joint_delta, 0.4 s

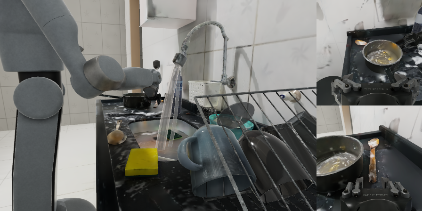R joints -38 77 -21 76 16 -28 -22, 539 156 29, 40 73 -56, 88 -48 0, 45. L joints 129 -72 -75 -135 -27 31 30, 296 356 159, 78 -18 -60, -23 -97 -2, 102. Camera 105 -843 245, 41 89 -20, 91 -42 0

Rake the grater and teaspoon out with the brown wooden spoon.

R503504497488500508501495
